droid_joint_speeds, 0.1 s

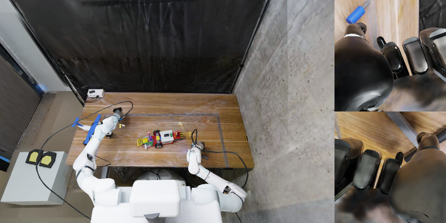R joints -58 -55 -36 -133 -89 -58 71, 398 -292 47, -12 -21 -97, -88 47 1, 37, tips -30 -137 240, -28 -185 241, -7 -144 142, 13 -146 138, 32 -150 128. L joints 16 49 48 -75 91 -24 -16, 709 377 68, 35 62 -70, 87 -50 0, 28, tips -32 150 231, -33 185 232, -12 152 144, 5 158 133, 24 162 123. Camera -106 -29 1373, 55 -2 -83, -2 -100 2

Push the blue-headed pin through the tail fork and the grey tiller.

[0.00, 0.00, 0.00, 0.00, 0.00, 0.00, 0.00, 0.58, 0.000, 0.000, 0.000, 0.000, 0.000, 0.000, 0.000, 0.000, 0.000, 0.000, 0.000, 0.000, 0.000, 0.000, 0.000, -0.03, -0.05, 0.07, 0.34, 0.13, 0.06, 0.37, 0.68, 0.000, 0.000, 0.000, 0.000, 0.000, 0.000, 0.000, 0.000, 0.000, 0.000, 0.000, 0.000, 0.000, 0.000, 0.000]
